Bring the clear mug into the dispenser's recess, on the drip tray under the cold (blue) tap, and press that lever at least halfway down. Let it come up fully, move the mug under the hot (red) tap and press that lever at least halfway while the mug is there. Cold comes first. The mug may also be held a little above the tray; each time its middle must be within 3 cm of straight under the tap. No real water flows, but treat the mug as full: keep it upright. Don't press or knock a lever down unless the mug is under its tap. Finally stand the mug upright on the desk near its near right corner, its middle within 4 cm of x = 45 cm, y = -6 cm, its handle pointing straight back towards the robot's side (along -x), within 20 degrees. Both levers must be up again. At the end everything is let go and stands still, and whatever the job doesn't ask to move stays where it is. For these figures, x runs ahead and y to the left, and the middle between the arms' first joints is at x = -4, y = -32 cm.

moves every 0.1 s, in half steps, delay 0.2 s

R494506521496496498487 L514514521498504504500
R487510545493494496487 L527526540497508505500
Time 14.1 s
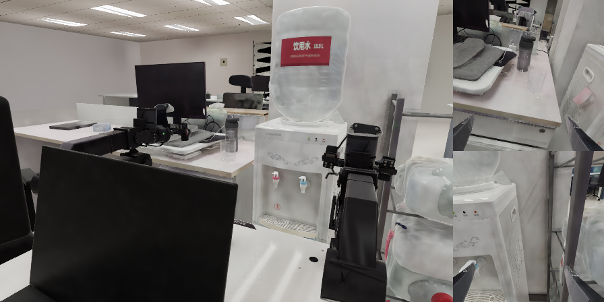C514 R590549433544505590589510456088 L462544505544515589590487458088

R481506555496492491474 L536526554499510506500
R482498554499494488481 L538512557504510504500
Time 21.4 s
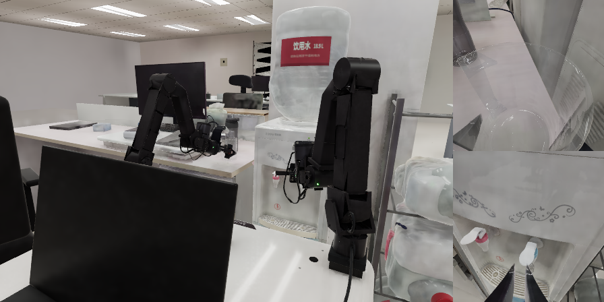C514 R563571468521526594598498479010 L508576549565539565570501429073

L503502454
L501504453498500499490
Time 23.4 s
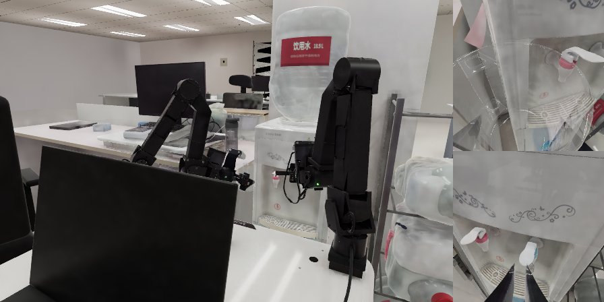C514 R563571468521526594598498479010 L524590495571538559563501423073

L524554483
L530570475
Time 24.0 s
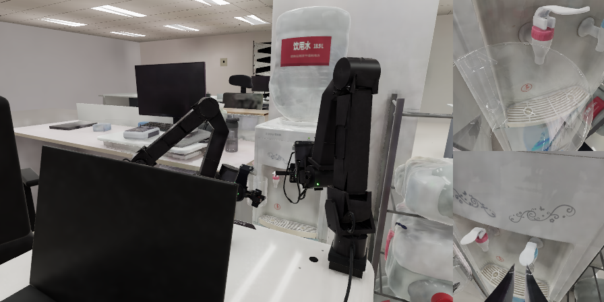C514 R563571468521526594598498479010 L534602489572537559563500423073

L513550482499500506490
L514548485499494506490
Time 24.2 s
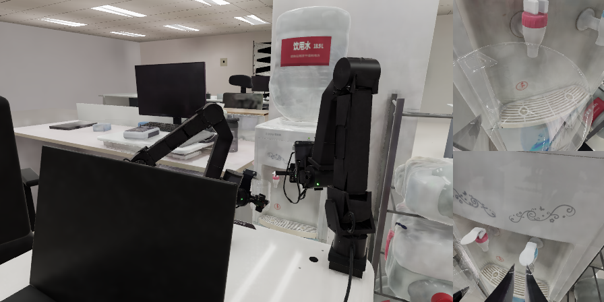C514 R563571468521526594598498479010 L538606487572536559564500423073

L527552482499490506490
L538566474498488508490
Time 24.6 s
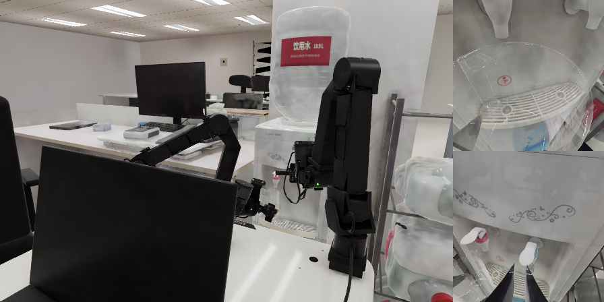C514 R563571468521526594598498479010 L546613483571536561565499424073

L534532486501472507490
L544534479500470509490
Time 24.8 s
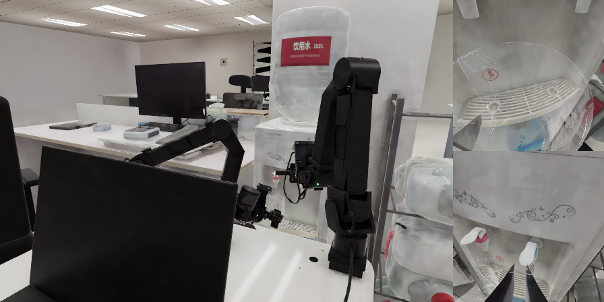C514 R563571468521526594598498479010 L549616481570536562567499426073

L540536478499468511490
L538534486498462513490
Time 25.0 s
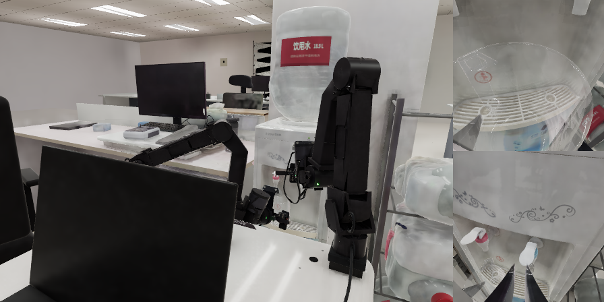C514 R563571468521526594598498479010 L555617480565535567572498431073

L525528490501468512490
R504502511 L524528505501466512490
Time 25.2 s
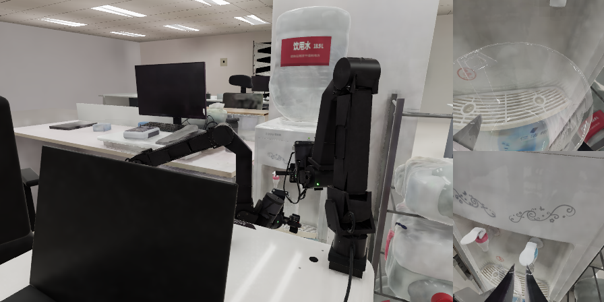C514 R563571468521526594598498479010 L562618478559536573578498438073

R506506519 L530530524503460513490
R511508528 L526524538503462513490
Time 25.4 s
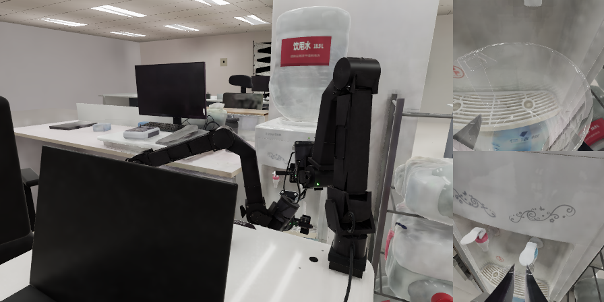C514 R564571469521526594598499479010 L567619476552537577583497445073

R512510533 L511520546503466513490
R513508531 L487522534504478513490
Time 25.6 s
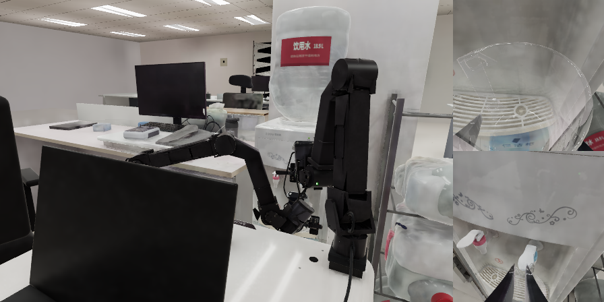C514 R564572471521526594598499478010 L574620478543538582589497454073

R511508528 L476518521505488512490
R506520514 L475514510504492509490
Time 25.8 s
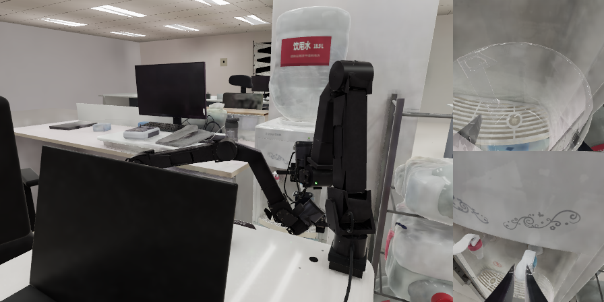C514 R565573474521526594598499478010 L576621482537539585592497461073

R503532504 L481510502505496507490
R501524498 L483510503505496507490
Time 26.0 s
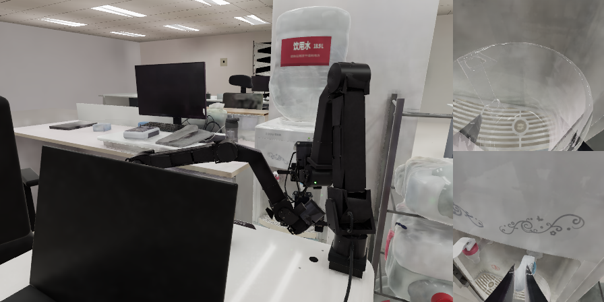C514 R566574476521526594598499478010 L576621484534539586593499464073

R496516494 L483508503505496507490
R496522487 L486508502504496506490
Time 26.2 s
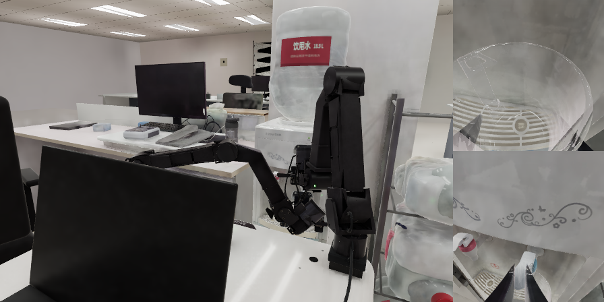C514 R566577477521526594598500479010 L575622484534539586593499464073

R495526484 L490506502
R496526485492500498500 L496504500
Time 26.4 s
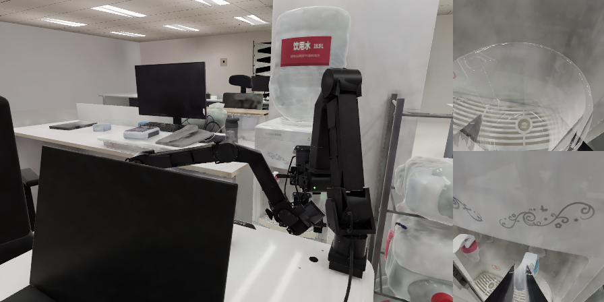C514 R566577477520524595598500479010 L574622484532539586594500465073

R496530485490500497500
R496534482490500497500
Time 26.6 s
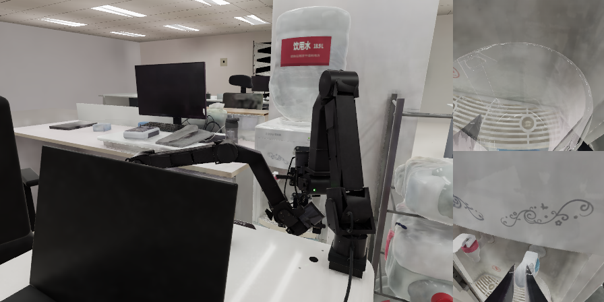C514 R566577476521522595598500478010 L573623484531539587594502465073

R495538479489498499500
R493542479487498498500
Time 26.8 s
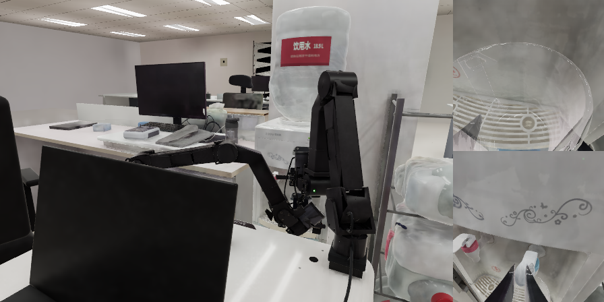C514 R565577476522521595597500478010 L573623484531538587594502466073

R493540483486498497500
R495538484486498497500
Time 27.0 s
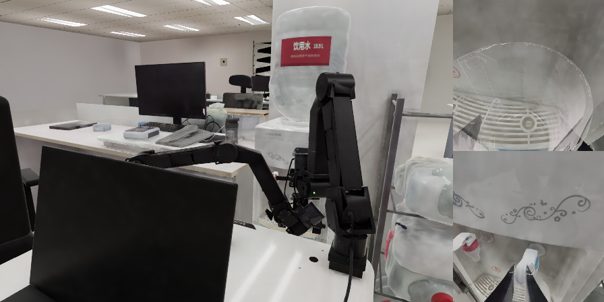C514 R565577475522520596597501477010 L573623484531538587594502466073

R496536487483496498500
R496536487483496498500
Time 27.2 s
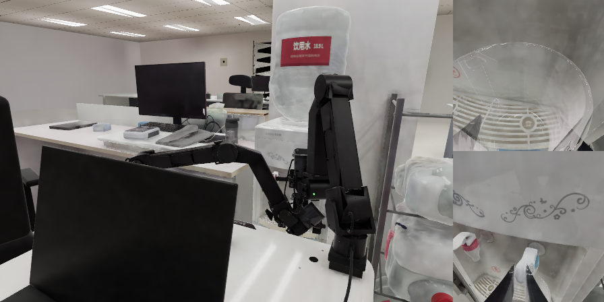C514 R565578475523519596597501477010 L573623484531538587594502466073

R494536486483496498500
R496538487483496498500
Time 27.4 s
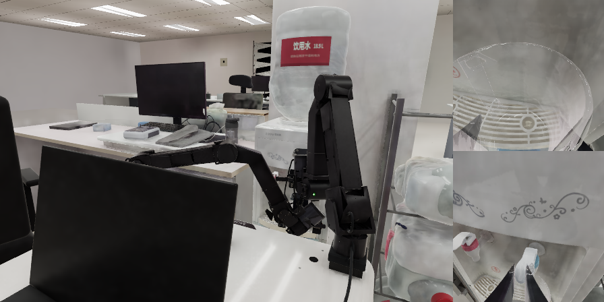C514 R565578475523519596597501477010 L573623484531538587594502466073

R495532488485496499500
R497524492489498499500
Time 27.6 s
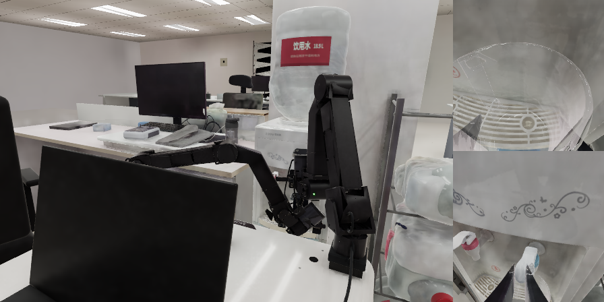C514 R565578475522520595597500477010 L573623484531538587594502466073

R498518495494498499500
R498506499
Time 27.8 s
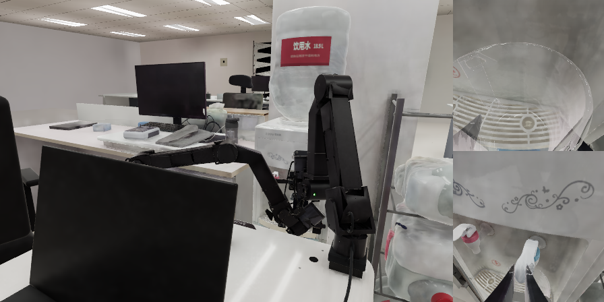C514 R565580474522523595598499478010 L573623484531538587594502466073

hold
hold
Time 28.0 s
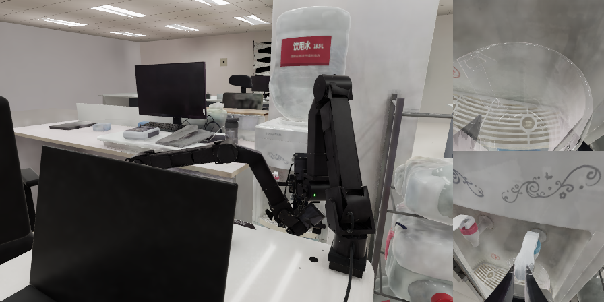C514 R565582473521525594598498478010 L573623484531538587594502466073

hold
R498482499
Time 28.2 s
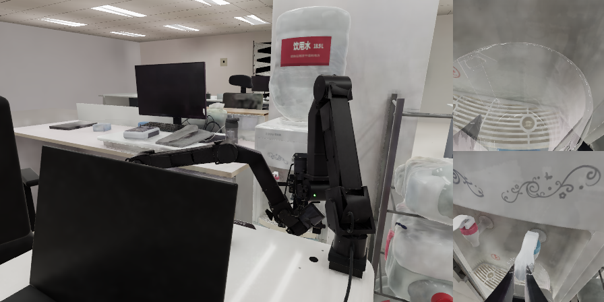C514 R565582473521525594598498478010 L573623484531538587594502466073

R496466498
R495442497
R496426498506502501500
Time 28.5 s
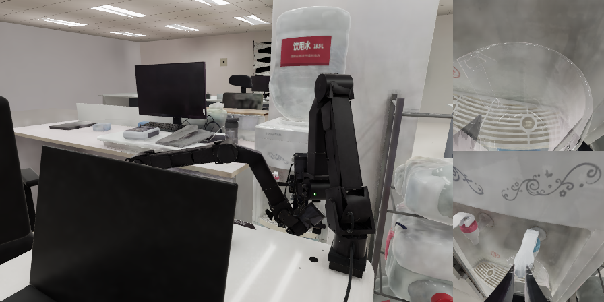C514 R565582472521528594598498479010 L573623484531538587594502466073

R502430505513504502500
R507454508514506503500
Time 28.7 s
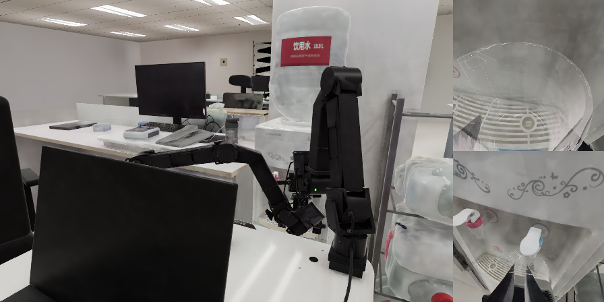C514 R563580471519532593598496481010 L573623484531538587594502466073

R508466511515506501500
R509460513519506503500
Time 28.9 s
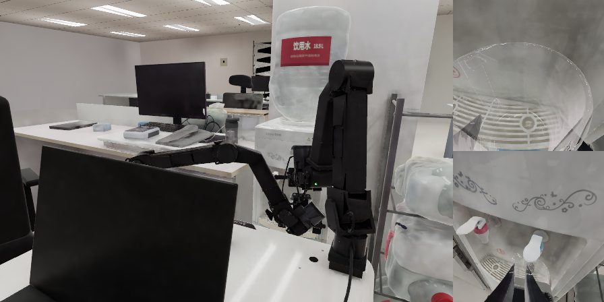C514 R563577470518533593598496482010 L573623484531538587594502466073

R508458515519506503500 L475500514
R508456515519506503500 L450500529
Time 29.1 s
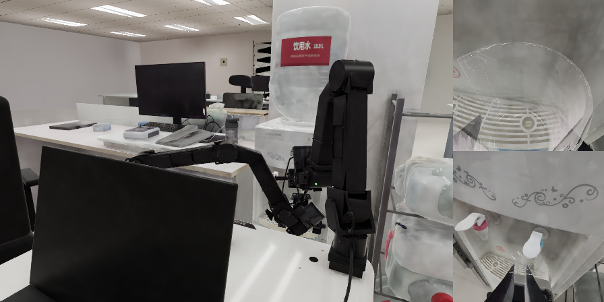C514 R563577470518534592598496482010 L573623484531538587594502466073

R507462513517506502500 L440494539
R504474509513504502500 L446486545
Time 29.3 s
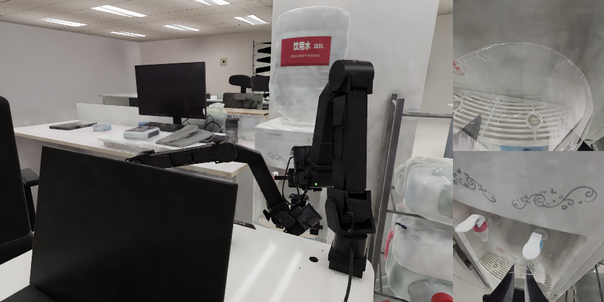C514 R563576470519532593598497481010 L570624485530538587594504466073

R502486505506502501500 L447488543498504495490
R501494503 L476488526498504495490
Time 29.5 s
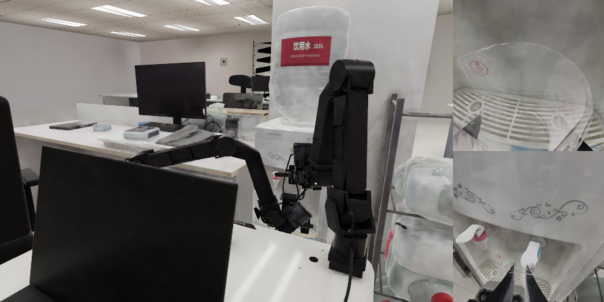C514 R563574471520528594598498480010 L562624489529538588594505467073

R488496514500496500500 L479490521498504495490
R473496527500492500500 L466490523496506496490
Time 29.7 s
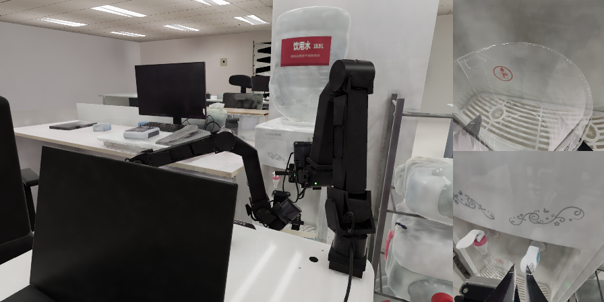C514 R564573472520527594598498479010 L556624493528538588595505468073

R454498542500488500500 L474492521497504496490
R444504548496484498500 L496492513
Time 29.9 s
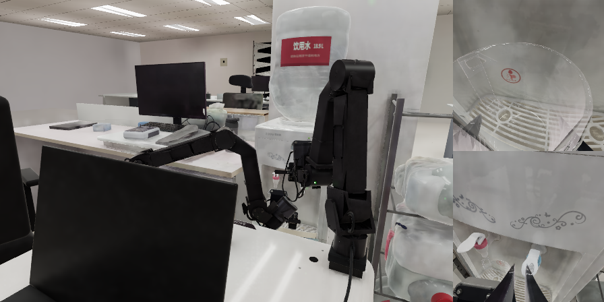C514 R563572473520525595598499480010 L553624494529538588594504467073

R461506534496488498500 L513492500498504495490
R458508535496488498500 L510492498
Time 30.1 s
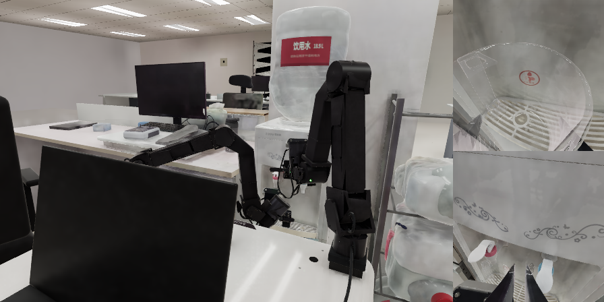C514 R559571478517525595599499483010 L550624497528538588595504468073

R450512542496488498500 L510492498
R459508533496490498500 L508494497
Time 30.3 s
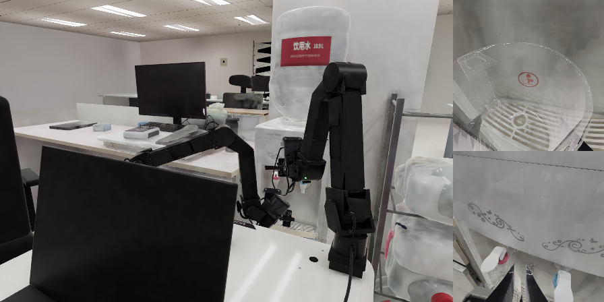C514 R555571481513525596599500487010 L550623497529538588595503468073

R467516521496492498500 L508496497
R467520521 L505498498
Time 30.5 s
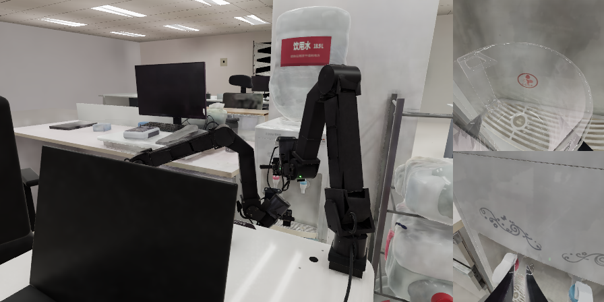C514 R550571486510525596599500490010 L551623497529538588594503467073

R475532514
R491536504
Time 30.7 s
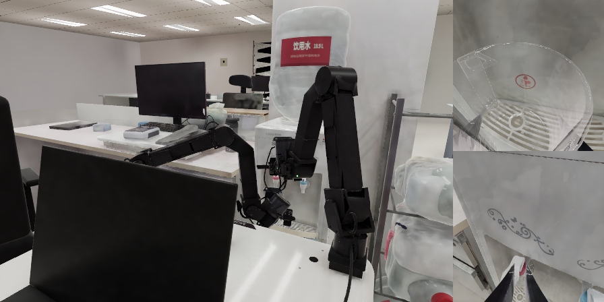C514 R548573488508526596600499492010 L551623497530538587594502467073

R501526498
R499518493
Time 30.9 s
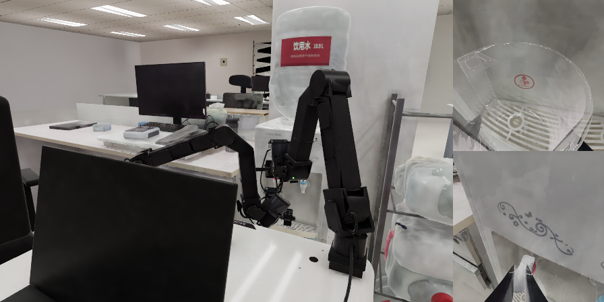C514 R545575489507526596600499493010 L551622497530538587594502466073

R496526485
R496530482
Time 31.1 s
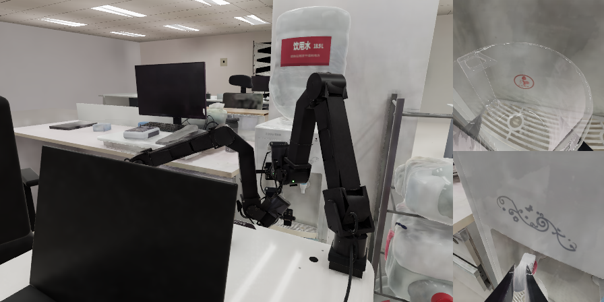C514 R545576489507525597600500493010 L551622497531538587594502466073

R497530483493500496500
R499532484491500496500
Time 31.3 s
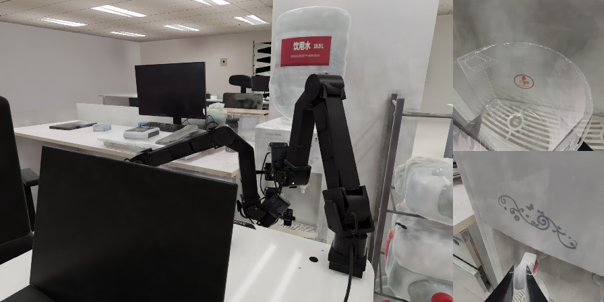C514 R545577489507523597600500493010 L551623497531538587594502466073

R498536481488500496500
R498540481488500496500
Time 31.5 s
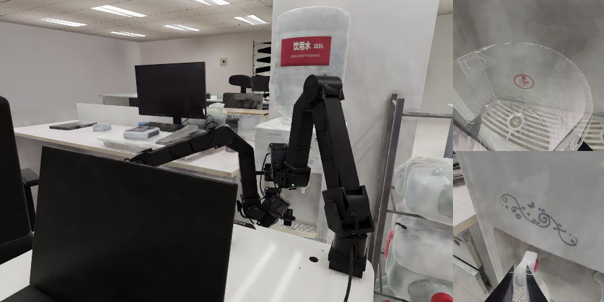C514 R545577488507522597600500493010 L551622497531538587594502466073

R499544479488500496500
R498544481487498496500
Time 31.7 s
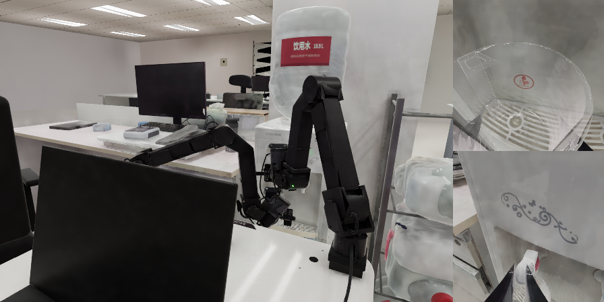C514 R544577488507521598600501492010 L551622497531538587594502466073

R499542484485498495500
R499540484485498495500
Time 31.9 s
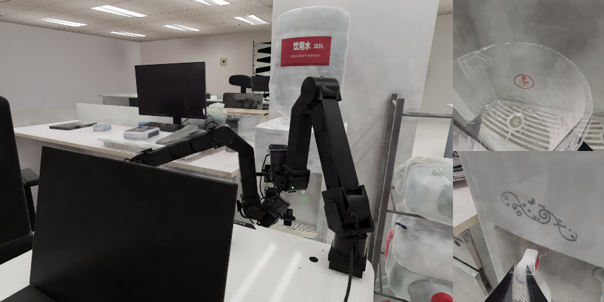C514 R544577487508520598600501492010 L551622497531538587594502466073

R499540484485498495500
R499540484485498495500
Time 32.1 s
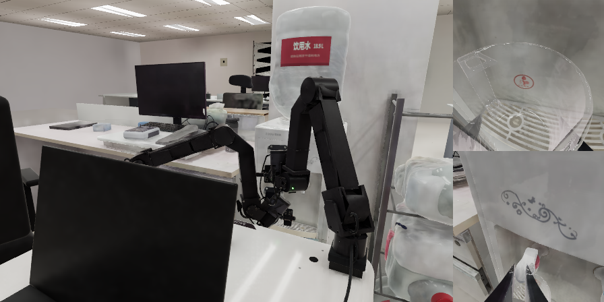C514 R544578487508519598600501492010 L551622497531538587594502466073

R498540486485498495500
R499534488487498496500
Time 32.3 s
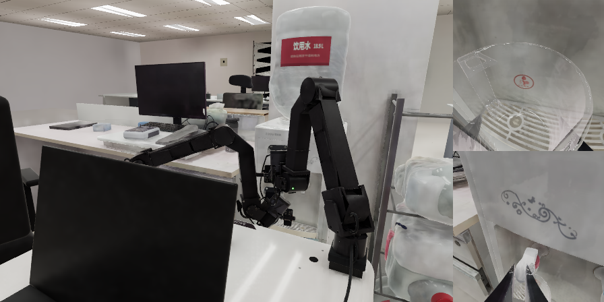C514 R544578487508520598600501492010 L551622497531538587594502466073

R501532489487498496500
R500528491488498496500
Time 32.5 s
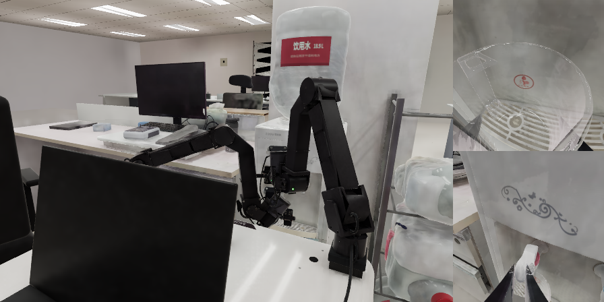C514 R544578486508520598600501492010 L551622497531538587594502466073

R501522494490498497500
R501510498
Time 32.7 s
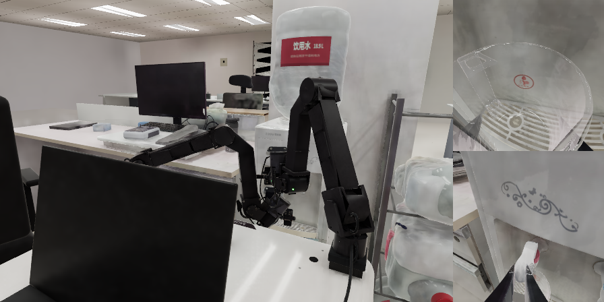C514 R544580486508522597600500492010 L551622497531538587594502466073

hold
hold
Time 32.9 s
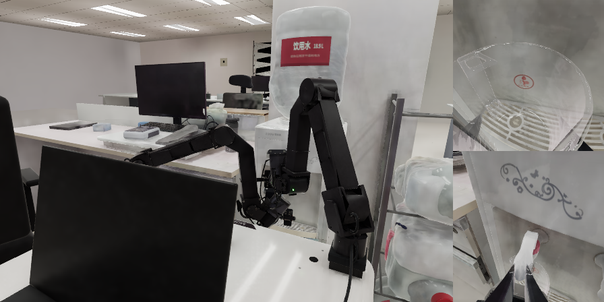C514 R544582485508526596600498492010 L551622497531538587594502466073

R498482499
R497464496
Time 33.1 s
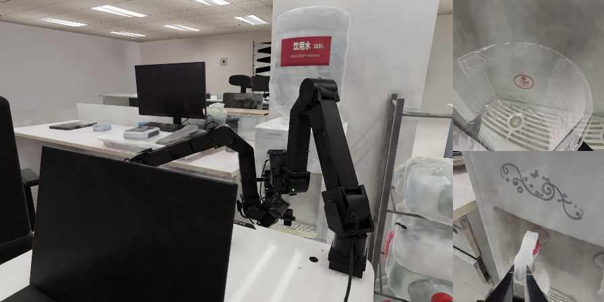C514 R544582485508526596600498492010 L551622497531538587594502466073

R497444496
R496420500508502502500
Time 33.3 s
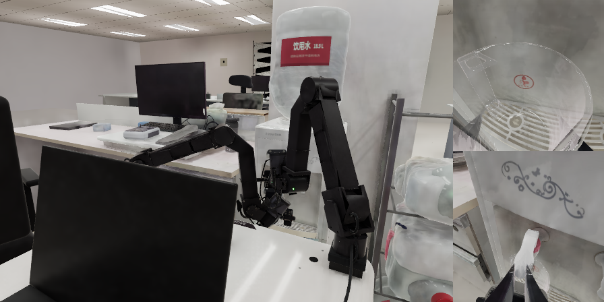C514 R544582484507528596600498493010 L551622497531538587594502466073

R516412490518504504500
R538424474519506507500
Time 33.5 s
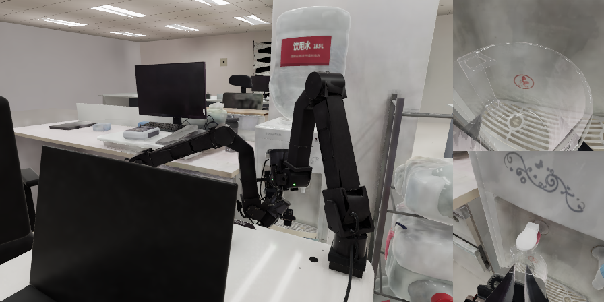C514 R544581482507534594600495494010 L551622497531538587594502466073

R549436464517506506500
R546430467519504507500 L496502509
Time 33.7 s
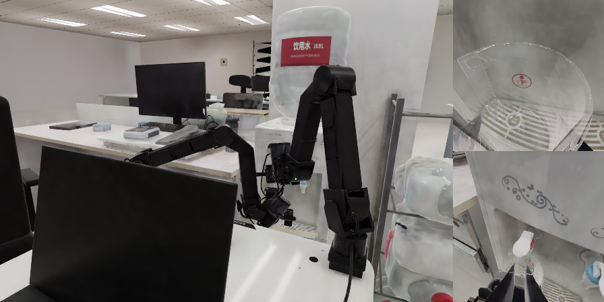C514 R547577480509533594600495492010 L552622496532538587594502465073

R548428466520504505500
R530438484518502504500
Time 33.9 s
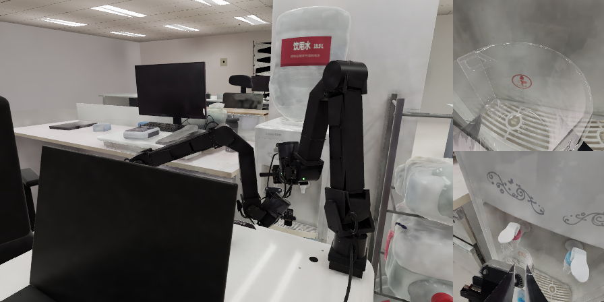C514 R551575475510534593599496491010 L552622497531538587594502466073

R530442484519502503500 L497500492500508500490
R539438475519502503500 L493500487500514500490
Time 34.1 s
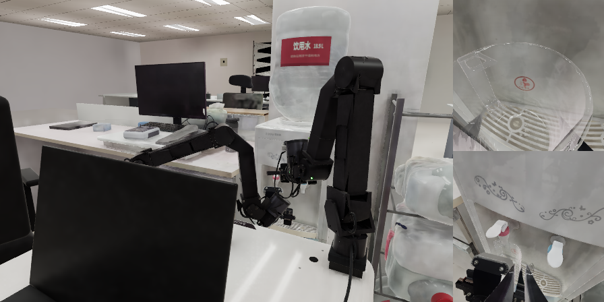C514 R556573470512534593599496489010 L551622497530538587594502466073

R551432465519504503500 L494498486500518500490
R532440485519502503500 L503494490499512497490
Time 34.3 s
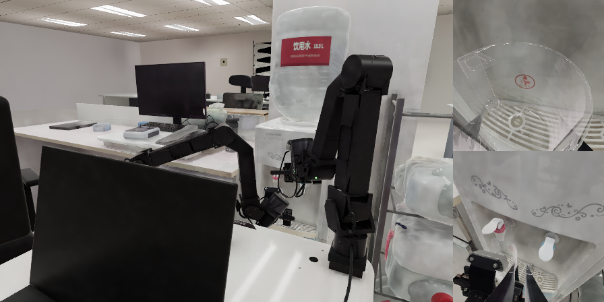C514 R559571467512534593599497489010 L550623496532538587593502464073

R530444484518502500500 L500492482499522497490
R539440475518502500500 L491492473499534497490
